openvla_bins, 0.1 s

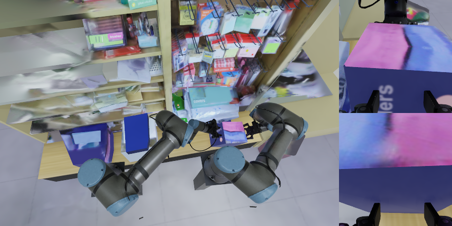R 607 181 1520, -81 34 47, -10 -88 46, 60. L 409 152 1427, 81 24 54, 6 87 -48, 60. Camera 1804, -2 -47 -88

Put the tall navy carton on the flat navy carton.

131 127 127 129 129 128 175 132 127 126 128 128 128 175
